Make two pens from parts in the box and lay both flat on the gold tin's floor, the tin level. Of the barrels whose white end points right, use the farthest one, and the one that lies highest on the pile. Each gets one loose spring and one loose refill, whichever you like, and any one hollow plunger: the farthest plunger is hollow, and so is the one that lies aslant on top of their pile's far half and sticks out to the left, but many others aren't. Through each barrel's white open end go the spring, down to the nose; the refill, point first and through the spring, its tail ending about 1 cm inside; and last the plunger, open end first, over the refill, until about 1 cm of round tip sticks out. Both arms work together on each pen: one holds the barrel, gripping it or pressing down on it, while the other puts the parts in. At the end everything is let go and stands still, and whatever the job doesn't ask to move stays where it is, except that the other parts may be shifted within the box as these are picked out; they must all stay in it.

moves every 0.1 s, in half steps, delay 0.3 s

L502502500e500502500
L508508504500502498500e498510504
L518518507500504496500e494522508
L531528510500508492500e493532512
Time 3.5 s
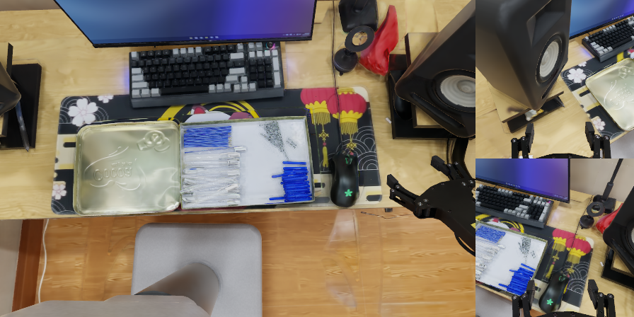C577 R563628272470560574592499539070e553619157 L349634271532559574591502459070e354599148

L543534516497510490500e491542519
L553538521497512490500e487550525
L565538525499516490500e488558531
L580540528499520490500e488562539
L590538531499524490500e486564547
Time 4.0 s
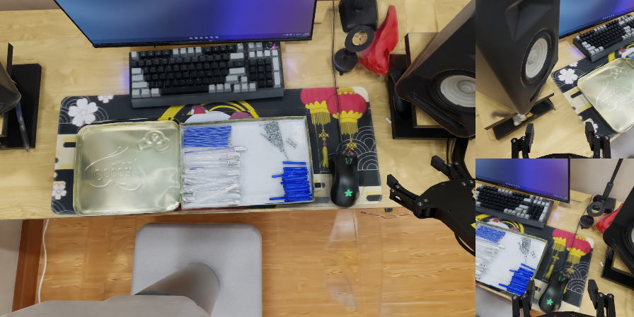C577 R563628272470560574592499539070e553619157 L356640274539558572589496455070e353605151

L600534535500526492500e485564555
L604530534500528496500e485562563
L612526532502532498500e486560569
L614522530502534500500e484554577
L614518526502536504500e484546581
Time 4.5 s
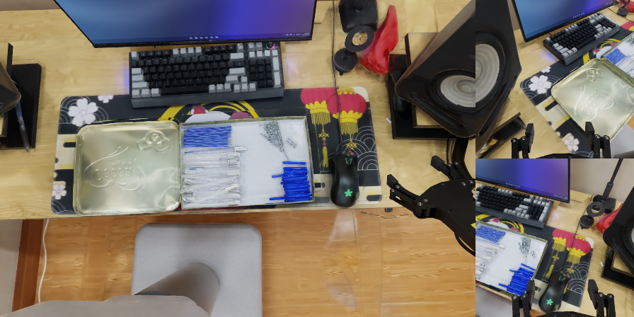C577 R563628272470560574592499539070e553619157 L379652281556557560577489437070e349621164

L607514522503536510500e485540585
L599512517505534514500e485532587
L593510513505534518500e485522587
L583512510505534520500e485514589
L569510508507532524500e487504585
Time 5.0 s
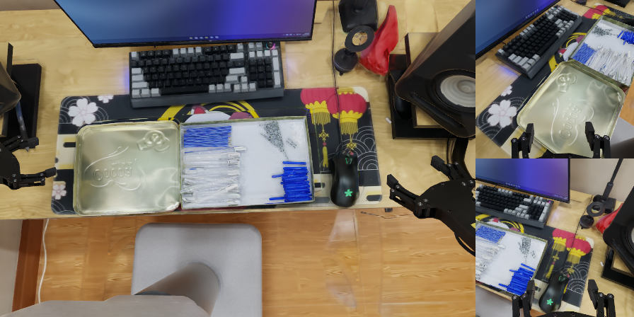C577 R563628272470560574592499539070e553619157 L402657286567560544558493419070e346632181

L554514507507528526500e486498579
L544512506507526526500e488490575
L532512506509522526500e488486569
L518512507509518528500e489482561
L510514507507516528500e491480557
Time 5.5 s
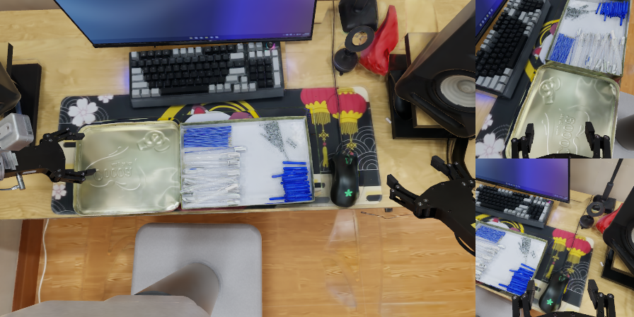C577 R563628272470560574592499539070e553619157 L420662288563573528533508406070e342633203

L504510508507514524500e491478551
L498508508507512522500e492478540
L494508508507508520500e494480532
L494506508507506516500e495484526
L494504506505506512500e497488518
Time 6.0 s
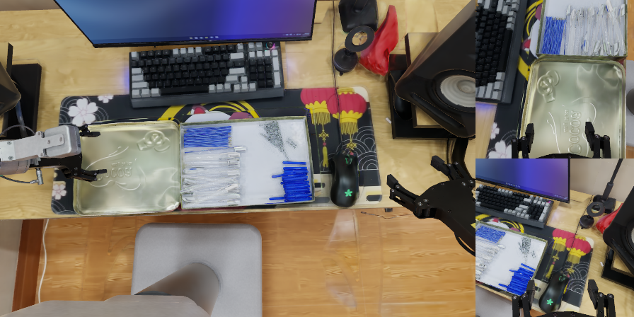C577 R563628272470560574592499539070e553619157 L423665290550583526519519404070e340630215

L496502502502504506500e499492512
Le498496506
hold
hold
hold
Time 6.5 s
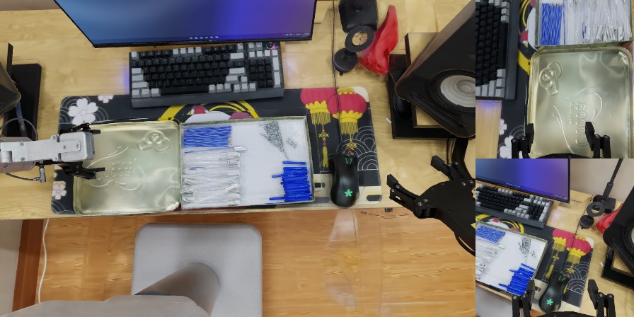C577 R563628272470560574592499539070e553619157 L421666291543586527512524404070e339627220

hold
L506500502498500500500e502500506
L520504501494500494500e507502518
L542510498485502489500e512504529
L558514497479502485500e518504545
L570514498477504483500e523502559
L576514500473506485500e528494569
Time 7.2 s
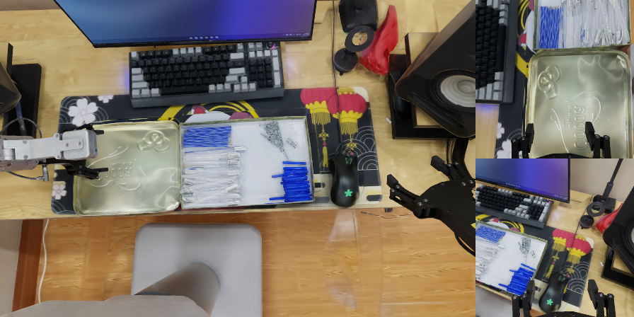C577 R563628272470560574592499539070e553619157 L424667290545586523512520403070e340626223

L578514500471506488500e532486580
L572512502470504494500e535476584
L560514503470502500500e537464584
L549512511474500505500e536454582
L533514518479498511500e536448576
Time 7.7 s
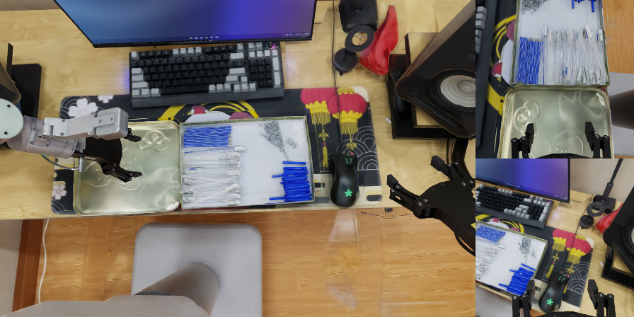C577 R563628272470560574592499539070e553619157 L443671288557582500509494401070e346625238

L519512525483496513500e536444566
L505512528487494515500e531444554
L496510530491494515500e526448545
L493506526493494512500e522460533
L495502518496496508500e513474519
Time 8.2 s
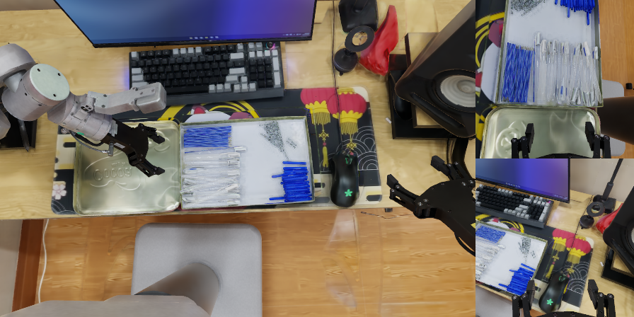C577 R563628272470560574592499539070e553619157 L452674291553583483512473405070e354614256

L498500508e506490508
hold
hold
hold
hold
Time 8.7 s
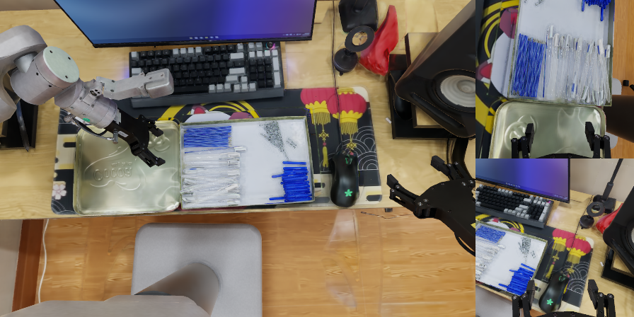C577 R563628272470560574592499539070e553619157 L451675295548586481518469407070e359606263

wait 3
L510502499500502502500e508498508
L540508496502506504500e533490524
L574516490506510508500e564476545
L593524487509516516500e595460559
L594532489515518523500e619446560
L580534498522516529500e631434551
L559534509528516533500e630430535
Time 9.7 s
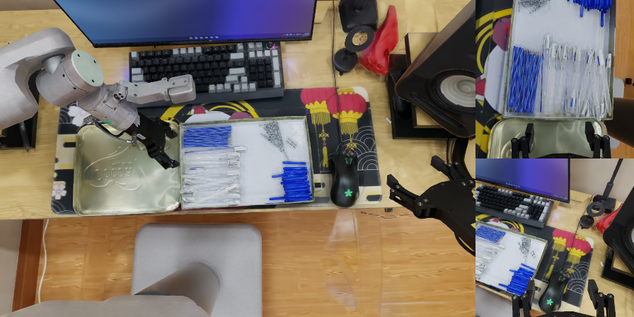C577 R563628272470560574592499539070e553619157 L464678293542589481514473405070e370602268

L537528524530514532500e619434520
L520518529527510527500e597446507
L507510526519504517500e560464501
L501502514508502508500e526484499
L498500506
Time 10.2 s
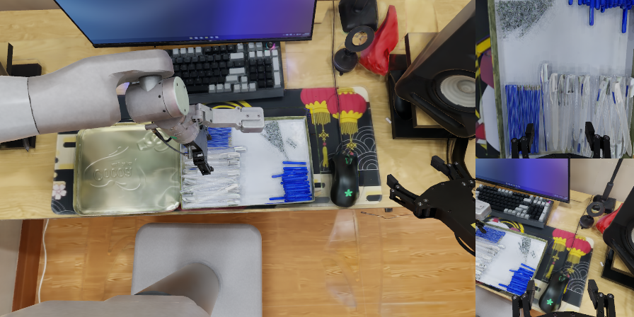C577 R563628272470560574592499539070e553619157 L478686296517598497507496400070e396589277

hold
hold
hold
hold
hold
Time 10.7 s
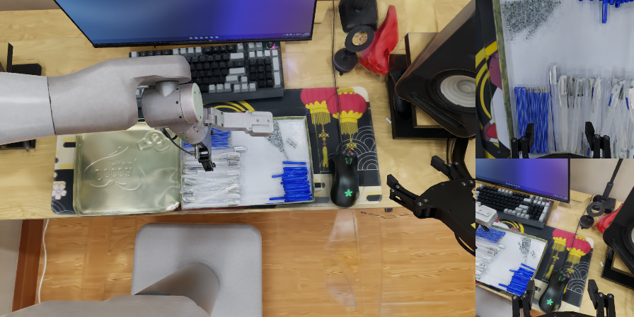C577 R563628272470560574592499539070e553619157 L478686297514599501506500400070e402586277

R500500500500500500460 L498502502504500504460
R500500500500500500460 L496504504508500506460
R500500500500500500460e503476488 L498504498508500506460
R500500500500500500469e505470484 L498504498508500508470
R502504496498500498481 L498504498508500508482e522486499
R500500500500500500492 L498504498508500508491e524482497
L494502504511500509500
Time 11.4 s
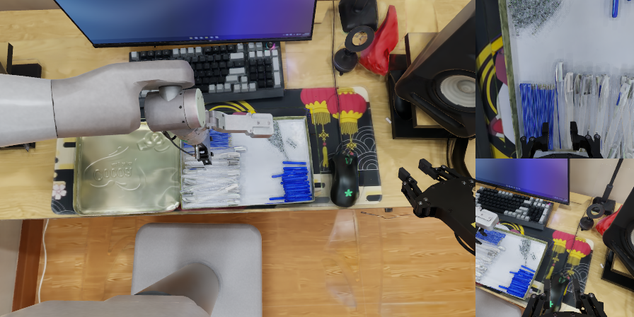C577 R563628272470560574592499539023e553618157 L477687299510599507507506400024e403586277

Re505472488 L494504502511500509500
Re505470486 L496504500508500508500
R502504498 L498504498508500508500e520490497
L500508498504500504500e520488497
L500510500
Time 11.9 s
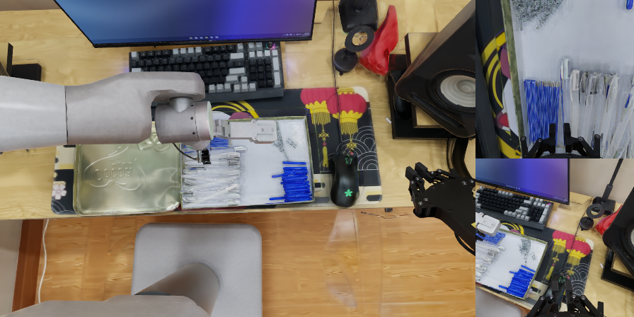C577 R563628272470560574592499539009e554614155 L475688300502599516507515401011e407584276

L496510500
Re504480492 L498510500
Re504478492 L500510500
R500504498 L500510500
L500508500e510496497
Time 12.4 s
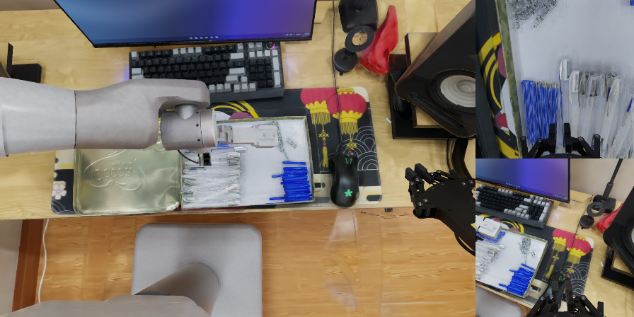C577 R563628272470560574592499539009e554613154 L475689299501599517507517402011e410583276

L500508500e510494497
L498506502
L498506502
L500506502
L500508500
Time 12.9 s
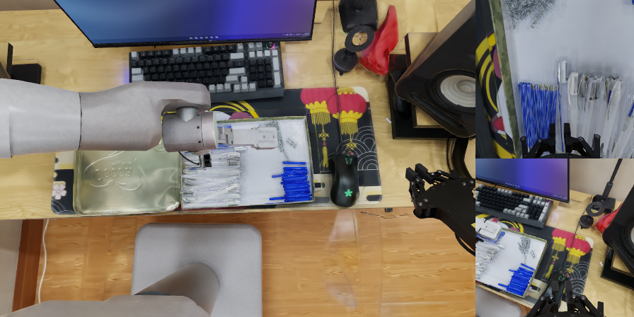C577 R563628272470560574592499538009e555610153 L476692299501599517507517402011e411584276

Re502486496 L500508498
Re502486494 L498508500
L500508500
L500508500
L500506500
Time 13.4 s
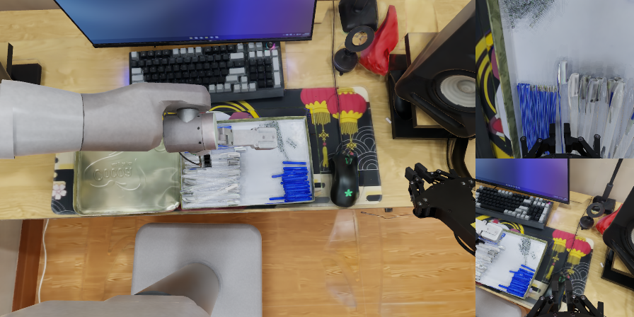C577 R563629272470560574592499538009e555609153 L475693299501599517507517402011e411584276

hold
hold
hold
hold
hold
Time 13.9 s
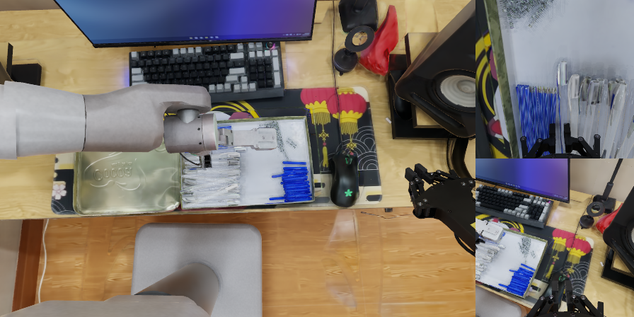C577 R563628272470560574592499539009e555609153 L476694299501599517507517402011e412585276

hold
L500504500
L500506500
L498504500
L498504498
L498504498
L498504498
L498504498
L498504498
L498504498
L498504498
L498504498
L498504498
L498504498
L498504498
L498504498
L498504498
L498504498
L498504502
L498506506
L496506508
L497506510
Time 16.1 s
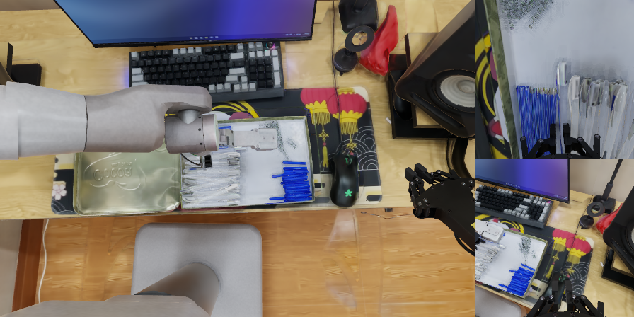C577 R563628272470560574592499539009e555609152 L476694300501598517507517402010e412585276

L495504510
L495504512
L493504510
L492506506
L492506504
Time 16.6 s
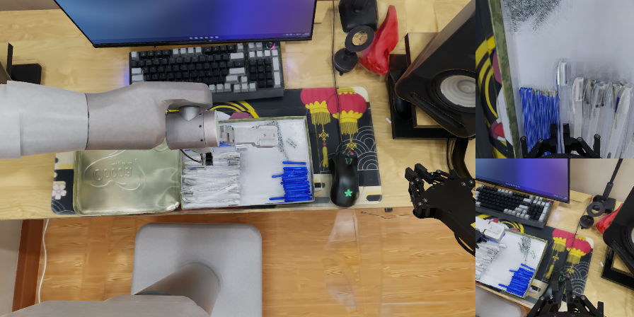C577 R563628272470560574592499539009e555609152 L476694301501599517507517402009e412585276

L492498504
L492492504
L494494500496500502500
L498496494492500500500
L500496496492500498500e496502500
L502496496490500499500
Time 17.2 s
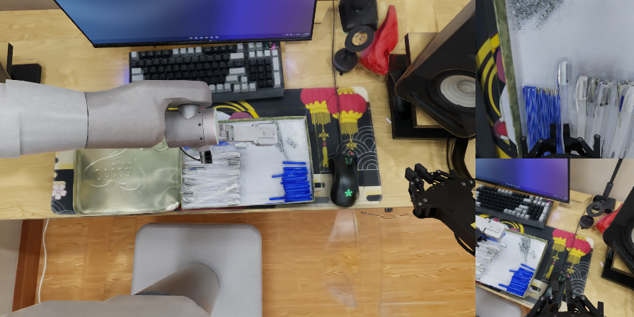C577 R563628272470560574592499539009e555609152 L476694301501599516507516402009e412585276

L500498494488498499500
L500498498492500500500
hold
L502496502
L502496502
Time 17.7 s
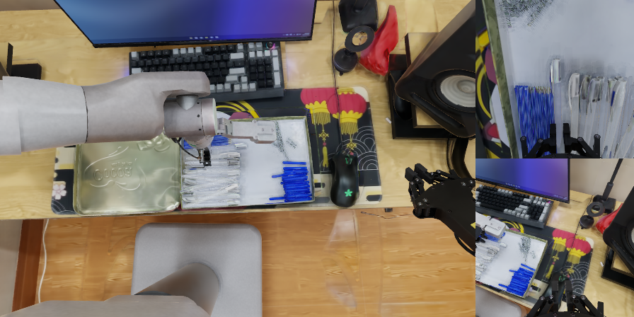C577 R563628272470560574592499539009e555609152 L475694299501600507507507400009e412585276

L502496502
hold
hold
hold
L504502500508500500500
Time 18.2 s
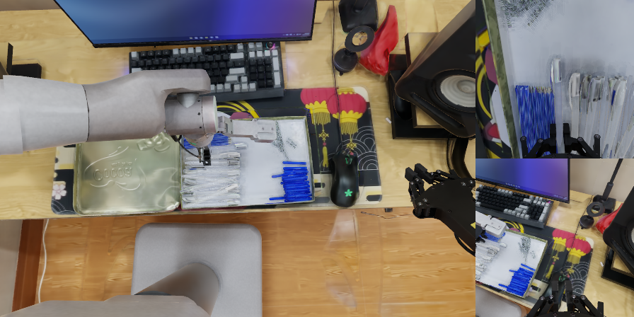C577 R563628272470560574592499539009e555609152 L475693300501600507506507400009e413584276

L506504500514500499500
L503506490508500500500
L500508492
L498508496
L496510498
L496508498
L496506496
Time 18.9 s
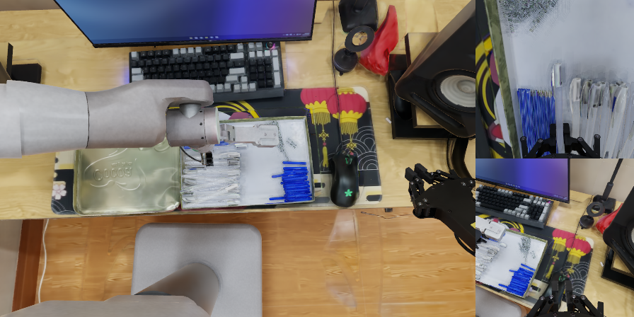C577 R563628272470560574592499539009e555609152 L477694300501599514506514401009e412586276

L498506494
L497506490
L498508492
L498510492
L498512492
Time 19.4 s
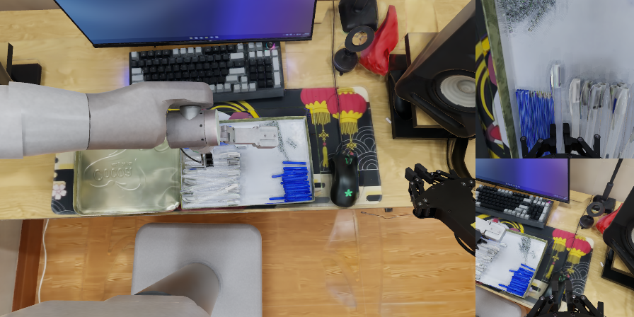C577 R563628272470560574592499539009e555609152 L477695300501599515506515401009e412586276

L498514492
L496510492
L498506496
L498506496
L498506496
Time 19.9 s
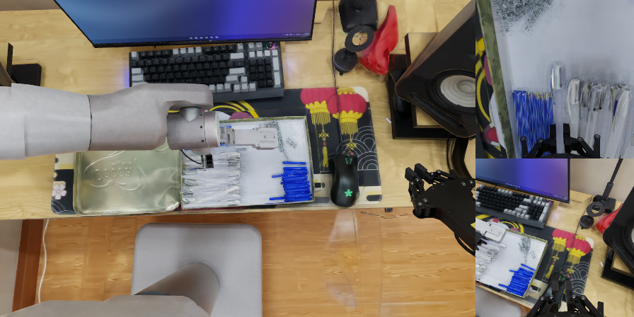C577 R563628272470560574592499539009e555609152 L476696299501599514507514401009e412587276

L498506496
L498506496
L498506496
L498506496
L498506496
L498506496
L498506496
L498506496
L498506496
L498506496
L498506496
L498502496
L498500494
L498500492
L498502492
L498504496
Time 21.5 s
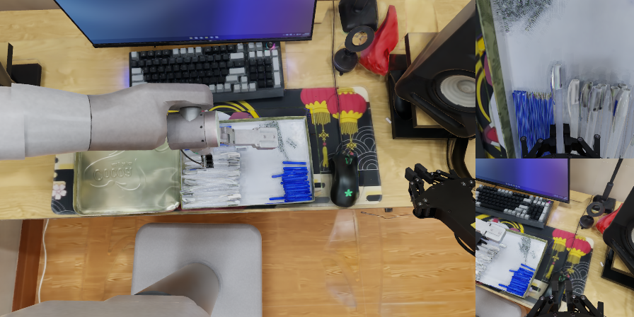C577 R563628272470560574592499539009e555609152 L476696299501599514506514401009e412587276

L498506498
L498506498
L498506498
L498506498500500502490
L498506498500500502490
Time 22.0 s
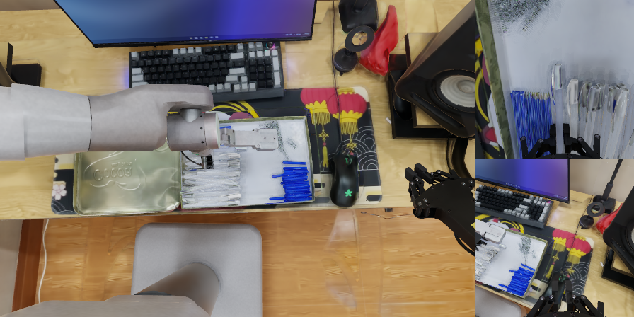C577 R563628272470560574592499539009e555609152 L477696299501599514506514401009e412587276

L496506496500502502492
L496506496500500500492
L496506496500500500492
L496494496
L496482496
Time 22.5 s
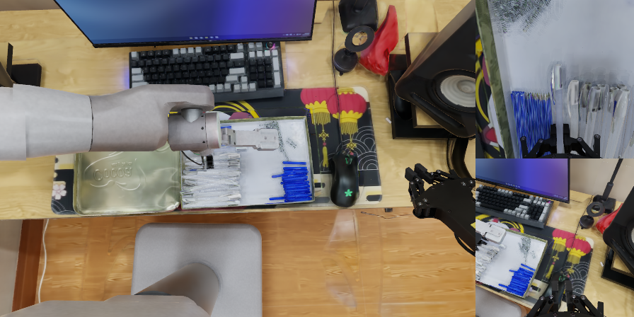C577 R563628272470560574592499539009e555609152 L477696299501599515506515401008e413587276

L498476498
L498472500
L498470500
L498470500
L498470500
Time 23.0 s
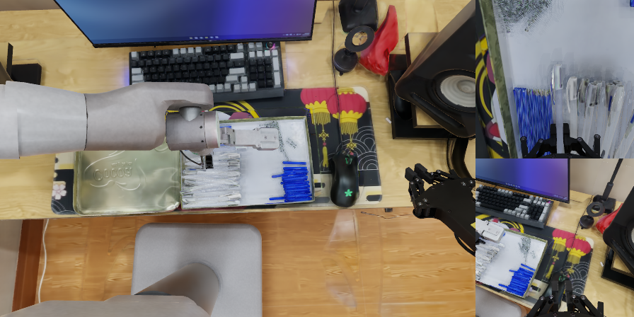C577 R563628272470560574592499539009e555609152 L476692298501599514506514401008e412585276

L498470498
L498468500
L498478500e504472496
L498490500e506480496
L496500502
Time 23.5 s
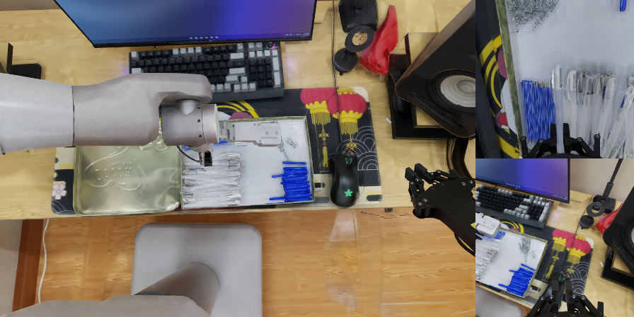C577 R563628272470560574592499539009e555609152 L477685298501599514506514401008e410580276

L498502498
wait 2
L488500493496496498492
L477500485494490496492
L473498485494484494492
L475500483492484492492
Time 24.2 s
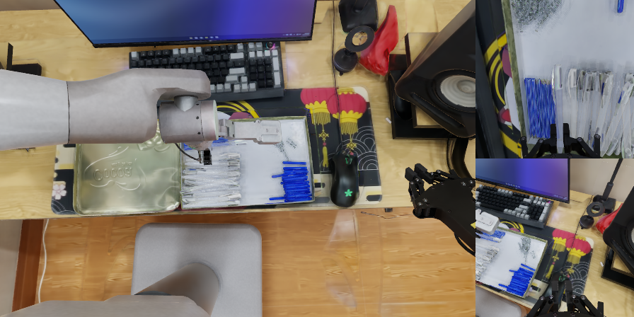C577 R563628272470560574592499539009e555609152 L476684298501599513507513401008e409577275

L479500487492490494492e478486499
L479500487494490494492e480482499
L475498489496486494492
L471498486492484494492
L473498487492486492492
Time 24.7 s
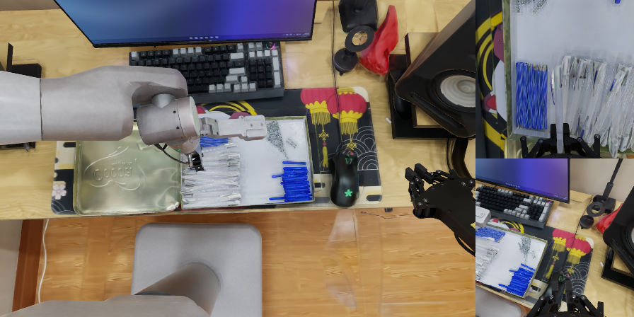C577 R563628272470560574592499539009e555609152 L471683294505600508519507402008e401577276

L475498487493484490492
L473498485493482490492e462488496
L473498483491484490492e462486494
L475498491494488494492
L477498489494484492492
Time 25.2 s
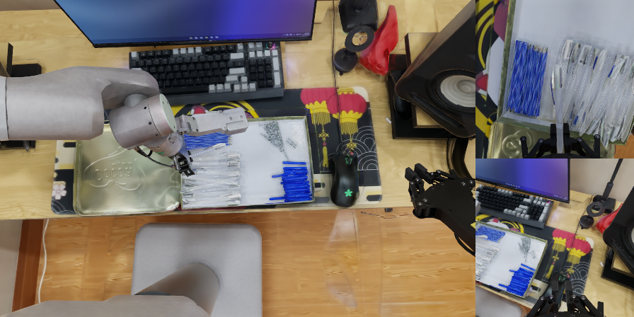C577 R563628272470560574592499539009e555609152 L465683290512599502533498406008e392575276

L477498485493482490492
L471498486493482488492
L481500491496488492492
L479500491496486492492
L479498485493482488492
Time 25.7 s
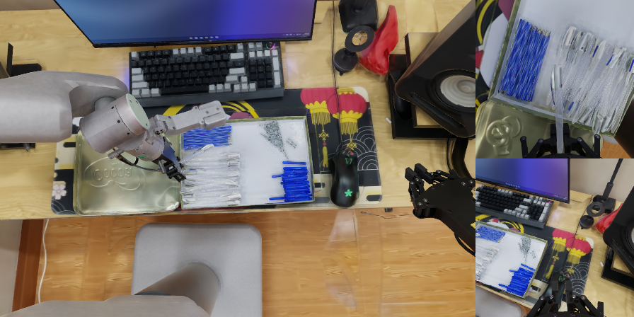C577 R563628272470560574592499539009e555609152 L459683287520598499545490411008e383574274

L473500485493482488492
L475500485493480486492
L475500483493478484492
L477500485495482488492
L479500485495480488492
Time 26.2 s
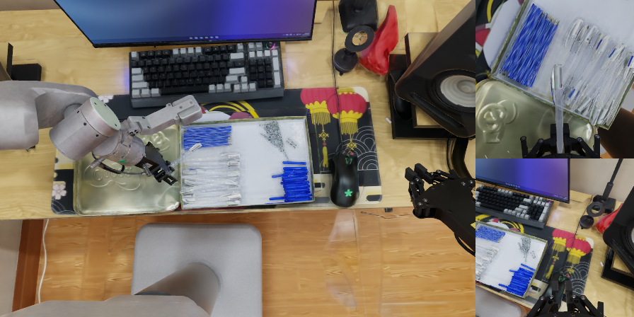C577 R563628272470560574592499539009e555609152 L454682284530595498555481419008e371576270

L479498485495478484492
L481502487495484488492
L483500489497484488492
L483498489497480484492
L483502489497484488492e454526466
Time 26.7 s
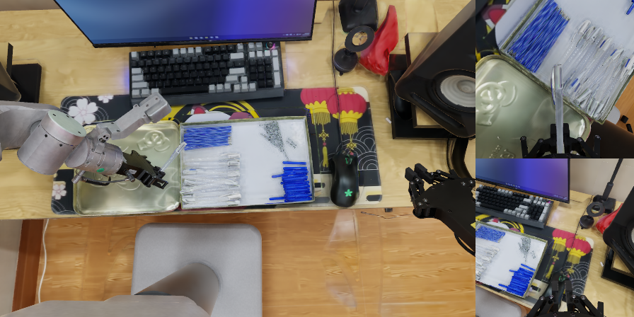C577 R563628272470560574592499539009e555609152 L450682281540592501565472429008e359578265

L485502489497484488492e456528464
L489498491499482484492
L488498493499484486492
L487500491499484488492
L487500491501482486492
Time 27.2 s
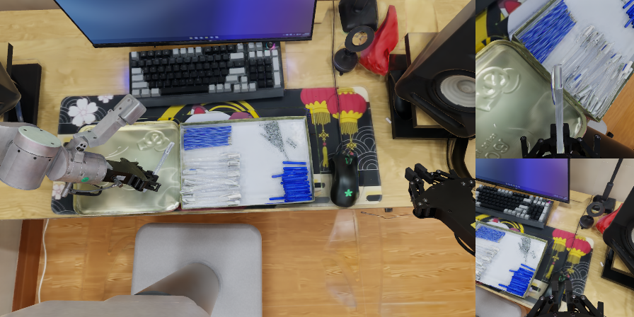C577 R563628272470560574592499539009e555609152 L447681280551586507571463441008e348583256

L487502491501484488492
L489500491501484488492
L492498492501482486492
L491502490501484488492e472528459
L491502490501486488492e474528459
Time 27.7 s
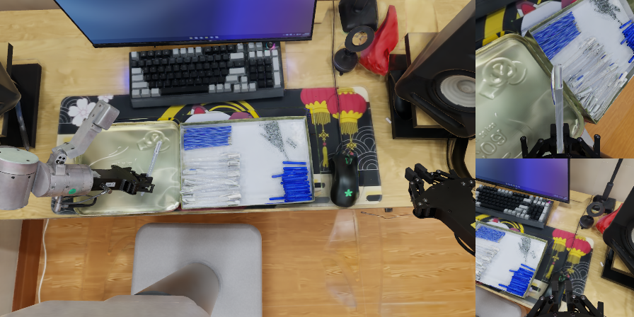C577 R563628272470560574592499539009e555609152 L445681279558580516574456449008e341587249

L494498494503484488492
L492500494503484488492
L492500492503484488492
L492502492505482486492
L496502492503486490492
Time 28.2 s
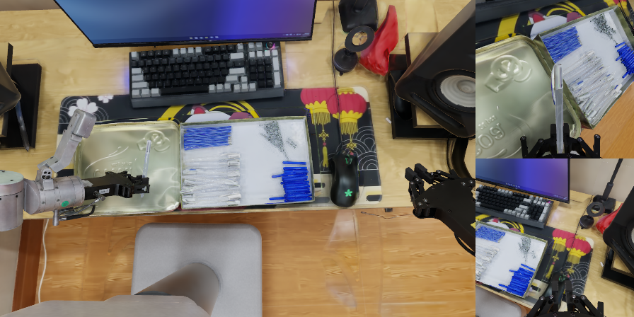C577 R563628272470560574592499539009e555609152 L443680278564572527575449458008e336592240

L493504490503484490492
L494498494509480485492e490524470
L493502490509478485492e490530470
L495502490509478485492
L496502492509480487492
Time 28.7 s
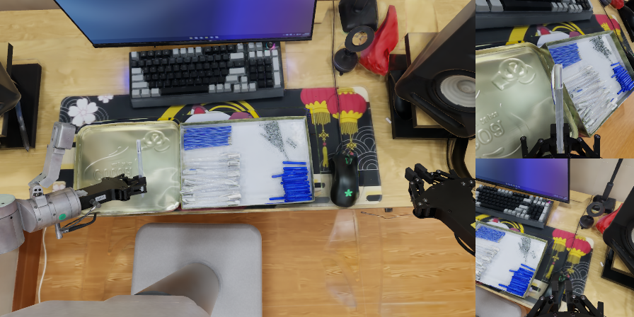C577 R563628272470560574592499539009e555609152 L442679278567561543575443466008e333596235

L495504490509480489492
L499502490511480489492
L501504488511482489492
L501506490512482491492
L500506494512482493492
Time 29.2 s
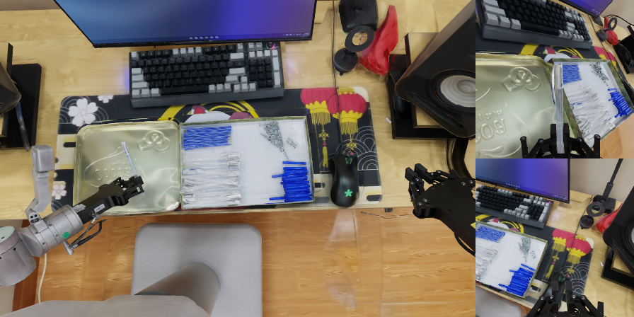C577 R563628272470560574592499539009e555609152 L440678278563549560574438473008e333602232

L502506492514482493492e520554501
L502506494514482495492e520560493
L502508492506488496492
L502506494
hold
